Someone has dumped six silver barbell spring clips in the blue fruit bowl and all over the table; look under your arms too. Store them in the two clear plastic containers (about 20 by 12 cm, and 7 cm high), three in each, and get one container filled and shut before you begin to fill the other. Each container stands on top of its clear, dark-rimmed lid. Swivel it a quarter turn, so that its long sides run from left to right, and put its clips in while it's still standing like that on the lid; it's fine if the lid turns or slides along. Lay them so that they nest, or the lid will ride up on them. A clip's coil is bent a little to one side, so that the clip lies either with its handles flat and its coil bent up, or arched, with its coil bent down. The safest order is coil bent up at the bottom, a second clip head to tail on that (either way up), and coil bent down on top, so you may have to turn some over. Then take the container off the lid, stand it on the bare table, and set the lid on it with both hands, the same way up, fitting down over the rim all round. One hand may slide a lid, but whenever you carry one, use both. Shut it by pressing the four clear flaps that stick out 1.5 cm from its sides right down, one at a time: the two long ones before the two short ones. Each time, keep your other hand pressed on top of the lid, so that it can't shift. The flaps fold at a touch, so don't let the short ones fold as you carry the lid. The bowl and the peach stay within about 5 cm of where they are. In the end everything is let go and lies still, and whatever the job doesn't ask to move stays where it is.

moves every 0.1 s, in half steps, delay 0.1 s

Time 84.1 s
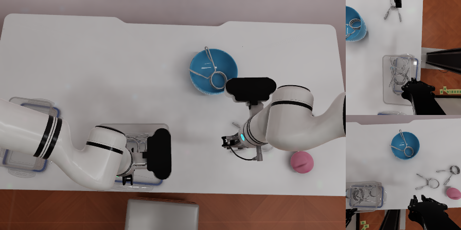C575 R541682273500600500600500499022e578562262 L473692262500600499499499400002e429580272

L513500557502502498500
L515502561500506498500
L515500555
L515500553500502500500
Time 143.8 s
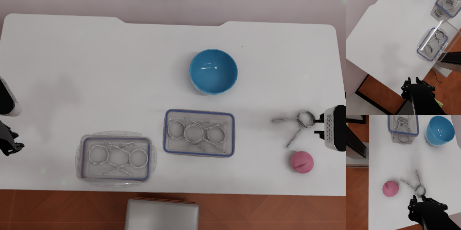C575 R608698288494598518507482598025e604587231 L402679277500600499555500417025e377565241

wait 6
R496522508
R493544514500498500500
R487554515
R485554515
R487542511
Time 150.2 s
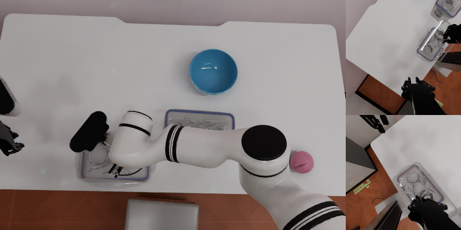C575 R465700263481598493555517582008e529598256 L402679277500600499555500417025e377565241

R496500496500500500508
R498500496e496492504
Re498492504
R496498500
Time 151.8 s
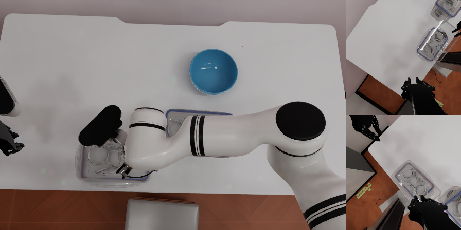C575 R476688262483598493569517571017e541591263 L403680277499600500555500416025e378566242

R647482523499556484505 L629516448500540496500
R645480521501556486505 L625514450500540498500
R645480521501556486506 L623516448500540498500
R645480521503556486500 L627516450500542498500
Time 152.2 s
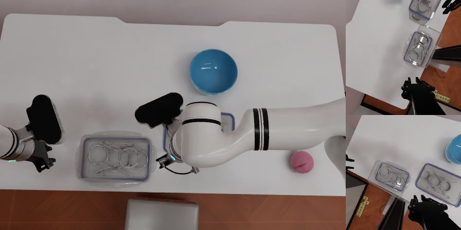C575 R503683265491600496592510537021e562586264 L425683267499600500534500406025e384572249

R645480519503556486500 L627516448498540498500
R645480519503556486500 L629514448498540498500
R592488512502534490500 L627516446500540498500
R534496506502510496500 L627516446500540498500
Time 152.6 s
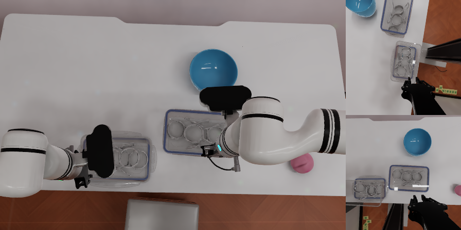C575 R530680268499600499600501501023e579581259 L449686258500600500508500400025e398583260

L578508466500526500500
L529502487500510500500
R504500502
R504500502
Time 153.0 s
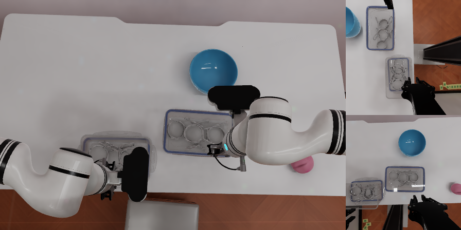C575 R531680268500600500600500499023e581581259 L462687252500600500494500400025e412590265

hold
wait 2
L500520500
L498536500
L500534496
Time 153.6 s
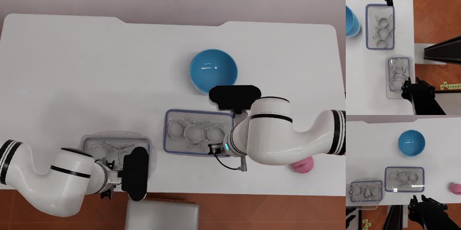C575 R532680268500600500600500499023e582581258 L461690253500600501493501400025e412591265

L502528496
L504524496
L502520496
L502516498
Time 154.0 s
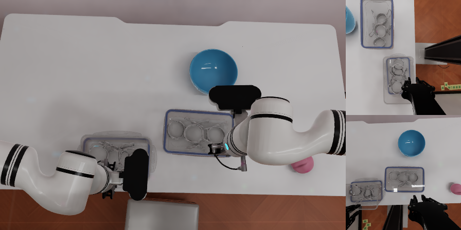C575 R532680268500600500600500499023e582581258 L461695252499600501494501400025e412594263

L502514498
L504514498
L504512496
L502506500498500500475
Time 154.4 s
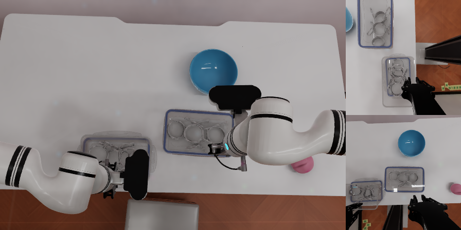C575 R532680268500600500600500499023e582581258 L461698252500600501494500400025e412595263

L502502502498500500476
L504500504500498498487
L504500502
L504498502
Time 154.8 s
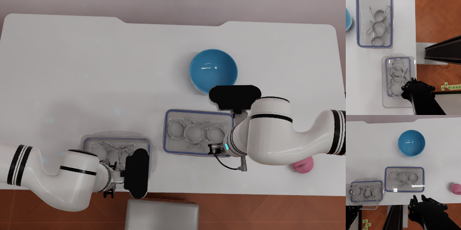C575 R532680268500600500600500499023e582581258 L461699253499600500494500400002e412596262

hold
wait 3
L502478500
L502456500
L501460530
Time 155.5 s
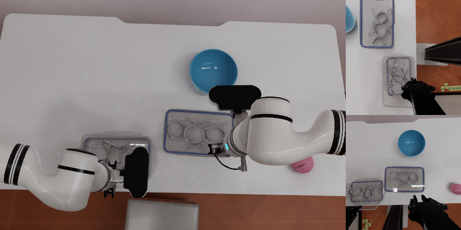C575 R532680268500600500600500499023e582581258 L462696253500600500494500400002e412594263

L497474564
L495488556
L496496550
L497500560500498502500
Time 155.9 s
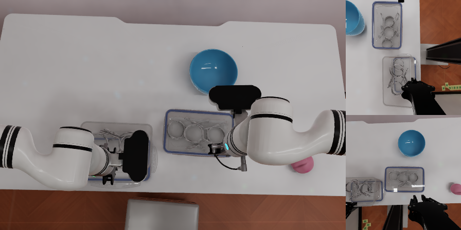C575 R532680268500600500600500499023e582581258 L462691261500600499494500400002e411589266

L497500564
L497500562
L499500566500498500500
L501500562
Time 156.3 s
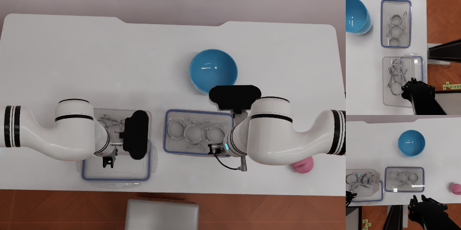C575 R532680268500600500600500499023e582581258 L461692273500600499494499400002e413586267

L499500558500496500500
L499502564
L501500560
L501502552502496500500
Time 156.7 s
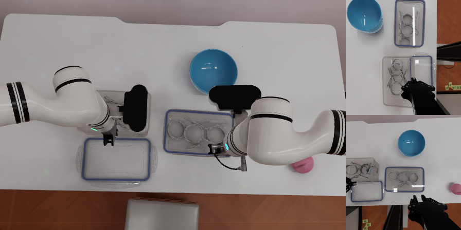C575 R532680268500600500600500499023e582581258 L461692286500600500496500400002e416586268

L504504550
L501502552
L503502530
L503514512498498500500
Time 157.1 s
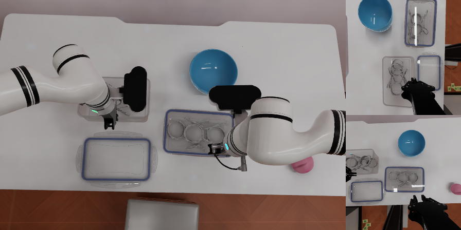C575 R532680268500600500600500499023e582581258 L461692295500600501497501400002e419586269

L502522506
L502524504
L502518502
L502516498
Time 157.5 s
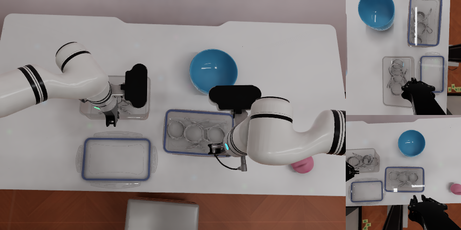C575 R532680268500600500600500499023e582581258 L461696297500600500498500400002e422588269

L500514498
L500514498
L498516500
L500516498
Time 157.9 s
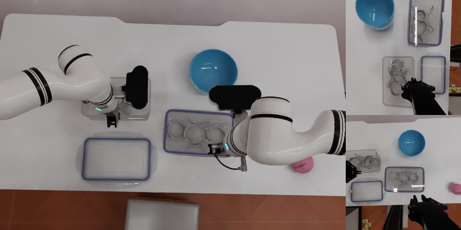C575 R532680268500600500600500499023e582581258 L461699297500600500498500400002e423590268

L498512498
L498506498500500502521
L498504498500500502521
L500502498500500500515
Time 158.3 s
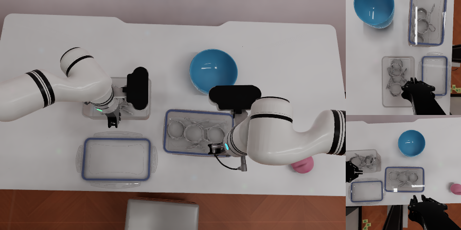C575 R532680268500600500600500499023e582581258 L461700297500600500498500400013e424591268

hold
hold
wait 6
L498472500
L498442500
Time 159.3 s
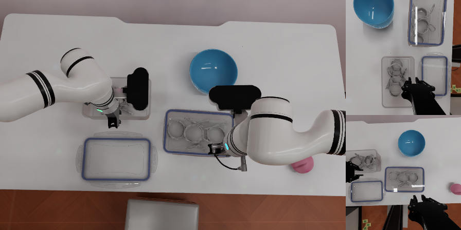C575 R532680268500600500600500499023e581581259 L461700297500600500498500400021e423591268

R453526482500478502500 L490444502504478500500
R408554463500456504500 L480462497506456502500
R374566448500446508496 L468486490506442502500
R376566448502446508500 L466500490508436500500
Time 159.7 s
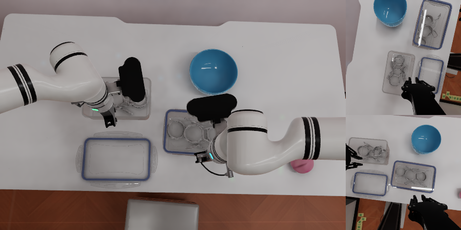C575 R521686264499600501598501518023e573586261 L459691296499600502522502402021e418585269

R378566448502444508493 L465508488510434500500
R378566448502444506500 L469508488510434498500
R378566448504446506494 L469508488508434496500
R377566444504446506500 L469506488508434496500
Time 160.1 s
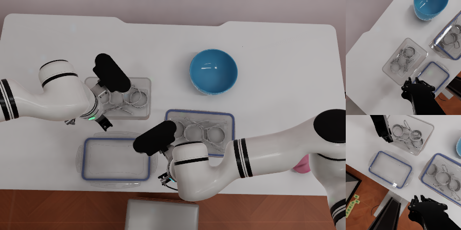C575 R498700256494600501584504554016e553597261 L452692294497600508567508426021e411586266

R426538462502468504500 L469506488510434496500
R471510479500492502500 L469508486510434496500
L467508486510434494495
Re492488508 L469508486510434492495
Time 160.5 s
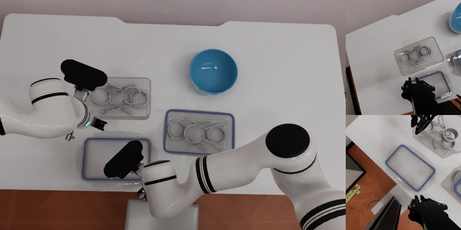C575 R486706250491600501573505568013e541601258 L445693292495599513595509469021e405590262

Re492486508 L467508484510432492495
L467508484510432492500
L469512484512434491500
L471516485513434489500
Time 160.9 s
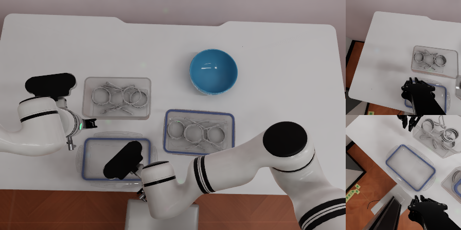C575 R486706249491600501573505569013e540600258 L438695290492598519598504521016e399595255

L481550485506454490500
L490582490504474494500
Re494488508 L500560490500488496500
Re496488506 L506522492
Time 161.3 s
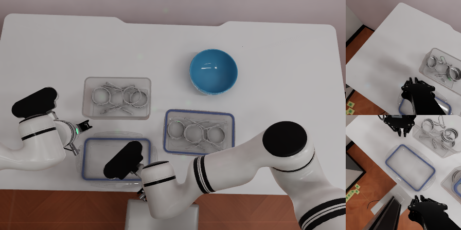C575 R486707249492600501573505568013e540600258 L434705288491597522588497548015e398603248

L506500502
L506500502
L506500502
L504500500
hold
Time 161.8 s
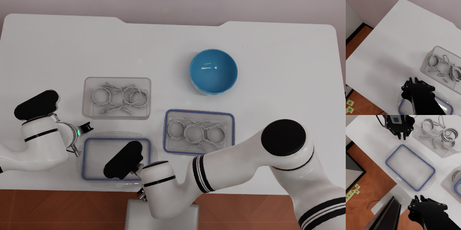C575 R486707250492600502573505569013e539599259 L434706287491597521587497549015e398604247

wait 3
R500510502 L502510500
R502520502 L502518500
R500520496498498500500 L502522498
R498516494 L500518496
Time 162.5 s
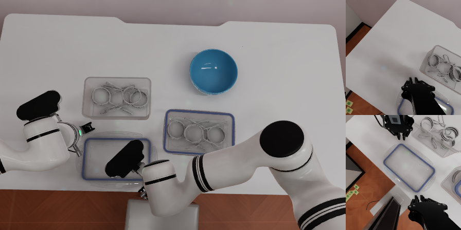C575 R486709251492600502573505569013e539600258 L435708288492597521587497549015e399605247

R498514496 L500516496
R498516496 L498516498
R496510494 L498512498
R494504496e490492504 L502506496
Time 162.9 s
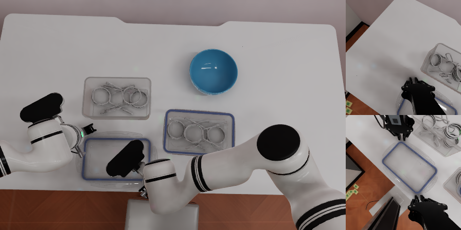C575 R486712251492600501572505569013e538601258 L435711287492597521587497549015e400607246

R492504500e488490503 L504502492
R492502500 L504502492
R494502500 L504502494
R496500500 L504502496
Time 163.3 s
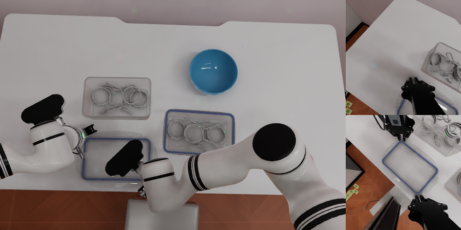C575 R486712251492600501573505569011e537600258 L435712287491597522587497548015e401607246

R496498500 L502502496
R496498500 L504502496
L504502496
L502502496
hold
